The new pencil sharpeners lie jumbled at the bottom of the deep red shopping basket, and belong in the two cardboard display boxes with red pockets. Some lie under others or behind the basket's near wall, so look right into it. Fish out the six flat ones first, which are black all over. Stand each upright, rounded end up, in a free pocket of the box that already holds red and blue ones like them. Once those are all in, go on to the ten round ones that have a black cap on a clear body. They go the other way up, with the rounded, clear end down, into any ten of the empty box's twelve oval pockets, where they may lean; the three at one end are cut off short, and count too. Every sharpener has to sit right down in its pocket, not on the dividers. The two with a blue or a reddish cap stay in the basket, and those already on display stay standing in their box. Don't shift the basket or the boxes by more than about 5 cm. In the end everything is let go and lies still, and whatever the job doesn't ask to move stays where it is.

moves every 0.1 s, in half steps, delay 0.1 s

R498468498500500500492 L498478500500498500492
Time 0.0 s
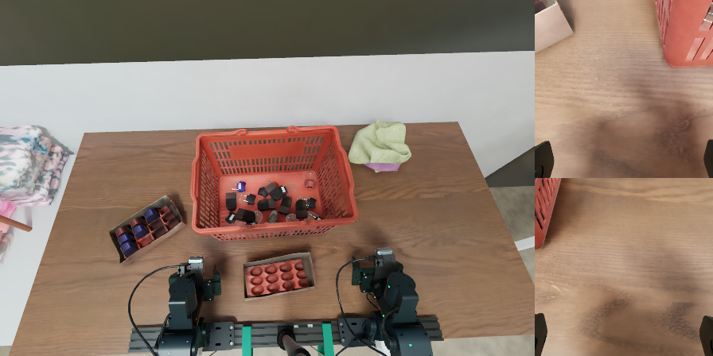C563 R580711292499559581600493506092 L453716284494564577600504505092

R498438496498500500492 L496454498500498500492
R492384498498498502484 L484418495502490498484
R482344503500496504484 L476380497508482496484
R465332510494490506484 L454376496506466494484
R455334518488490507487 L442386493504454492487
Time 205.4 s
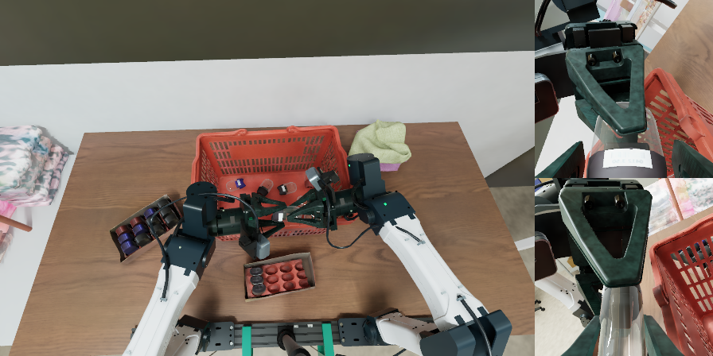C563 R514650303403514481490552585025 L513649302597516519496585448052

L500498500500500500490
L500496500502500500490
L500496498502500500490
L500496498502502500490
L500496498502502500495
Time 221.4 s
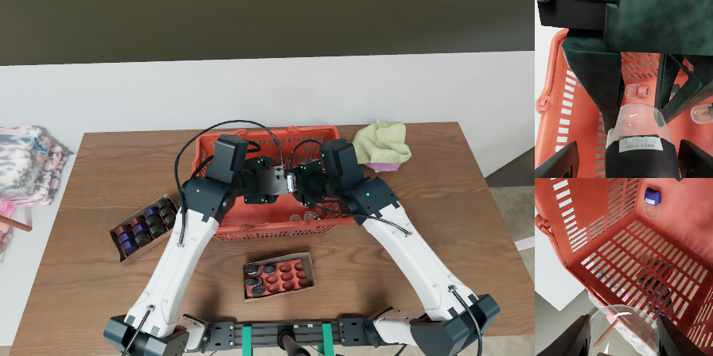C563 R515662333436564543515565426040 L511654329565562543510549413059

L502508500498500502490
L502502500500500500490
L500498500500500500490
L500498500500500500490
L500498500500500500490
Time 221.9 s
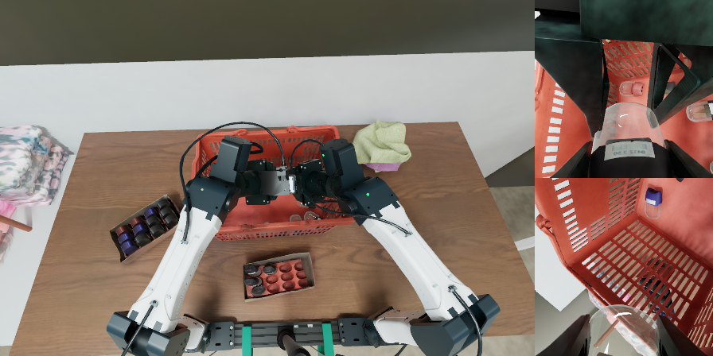C563 R515662333436563544514566426040 L511657329565564542510547413042

L500498500500500500490
L500498500500500500495
L500498500500500500495
L500498500500500500495
L500498500500500500505
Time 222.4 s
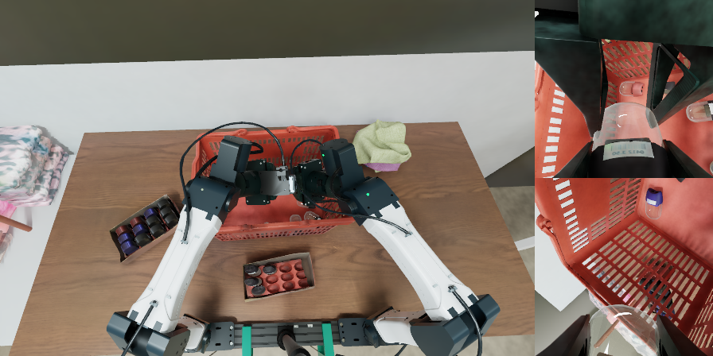C563 R515662333436563544514566426040 L511657329565564542510547413041

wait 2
R500502498500500500519
R500502498500500500520
R500502498500500500511
L500494500
L500494500
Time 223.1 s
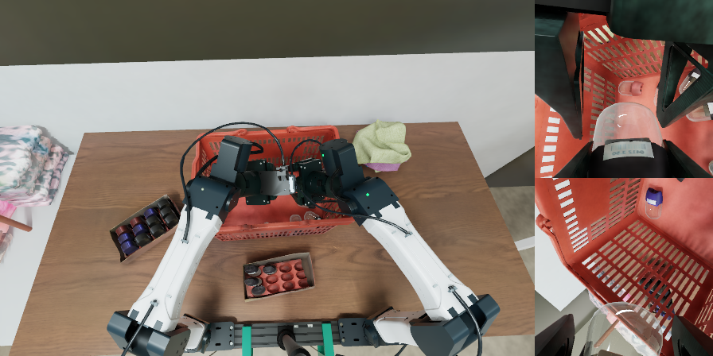C563 R515662333436563544514566426059 L511657329564564542510547412041

L500494500
R521482487500500498500 L489480479504504502500
R539462476500500496500 L476468457504508506500
R524460499507490470500 L476460417511520517500
R496452536520482449500 L481448385523534525500
R471474573527476439500 L490456369532548534500
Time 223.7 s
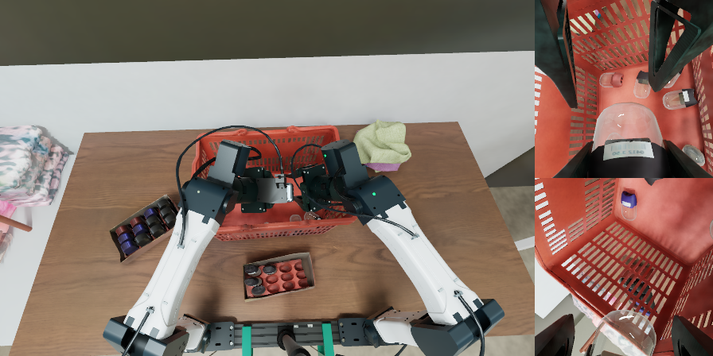C563 R518660329442572538523559423059 L509658320561571534503541409041

R460518580523476431500 L496472368538558538500
R473528571521480443500 L495508384536564544500
R483514561522486455500 L493538394534566548500
R500498542517492473500 L490576411532568552500
R505490530515498485500 L486600423530568553500
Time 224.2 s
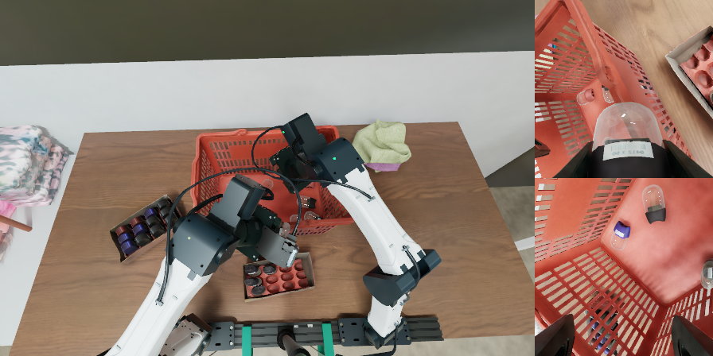C563 R510663339463586536555551434059 L510656293554581524458551425041

R509494518508500490500 L481616437530566553500
R507498514506502494500 L478622447530566551500
R505500512504502496500 L480626461530564547500
R503502512 L479630467528564545500
R502502510 L479626475524554539500
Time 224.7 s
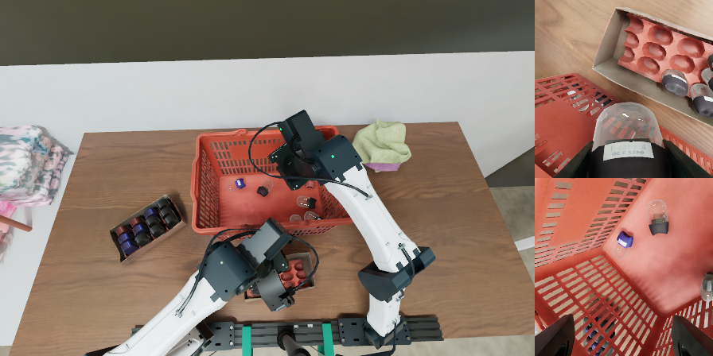C563 R510661340466586539558551437059 L509679279535592516417538459041

R502502508 L479618479521544531500
R502498504 L478590489515530521500
R502496504 L480570493509518514500
R500496502 L484540497508512506500
L486522495504508504500
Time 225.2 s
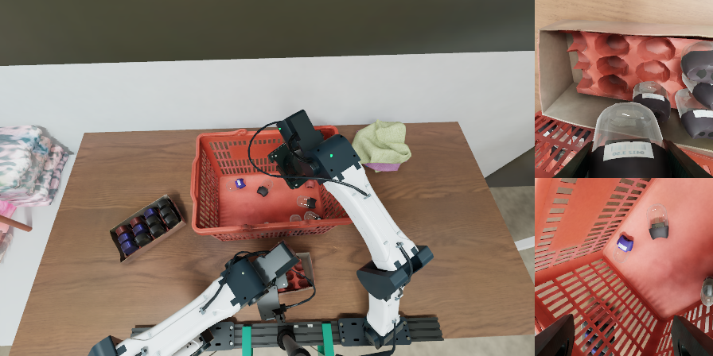C563 R510662341467586540558551437059 L508699276524595518405527482041

L488512495504506502500
L490508496504504502500
L490508496
L490510496
L492508498
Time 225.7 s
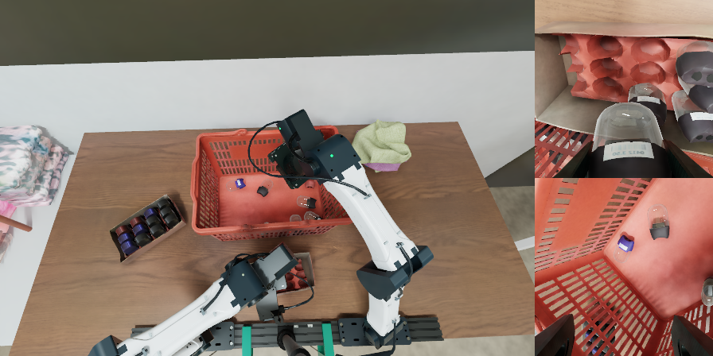C563 R510662341467586540558552437059 L507700276523596518405526484041

L496504498
hold
hold
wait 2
L502518504496500506500
L502538506491500514500
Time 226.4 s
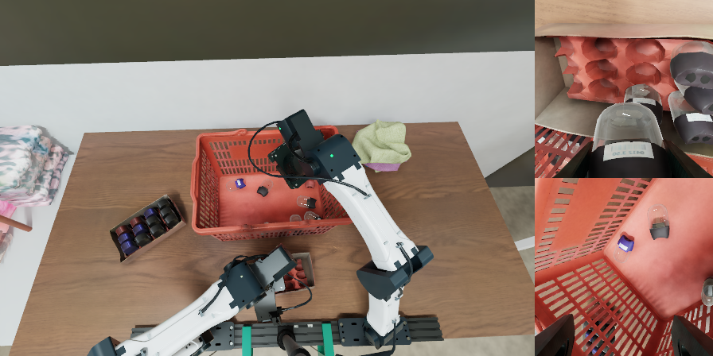C563 R510662341467586540558552437059 L507701276523595519405526485041

L502556506487500519500
L502564506485500521500
L502558504487500519500
L500554504487500517500
L500546502489498516500
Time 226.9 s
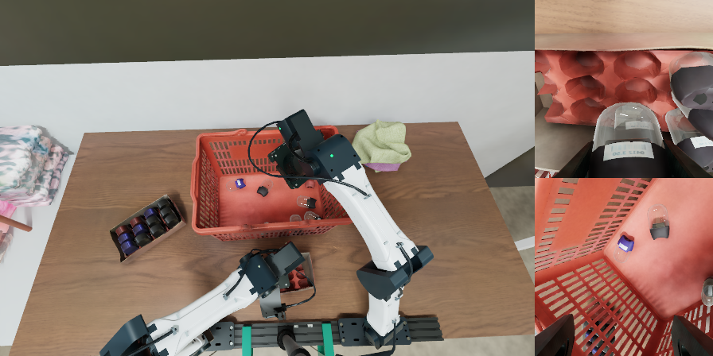C563 R510662341467586540558552437059 L508710277513599511402515484041

L500540502491498512500
L500534502494498510500
L498532502494498510500
L496536500491498512500
L498536500491498512500
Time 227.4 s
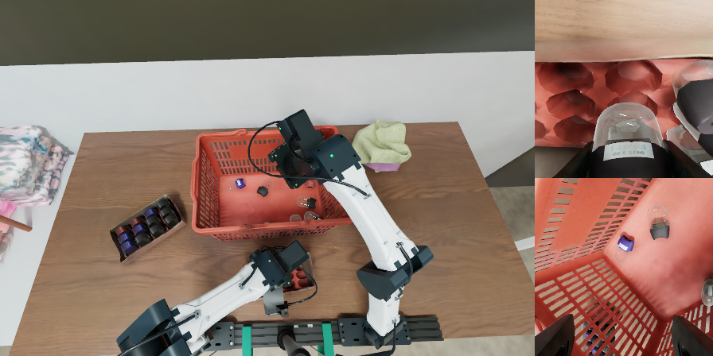C563 R510662341467586540558552437059 L508717277507599508402508484041

L498530500494498510500
L498524500494498508500
L498516500496498504500
L498512500
L498510500
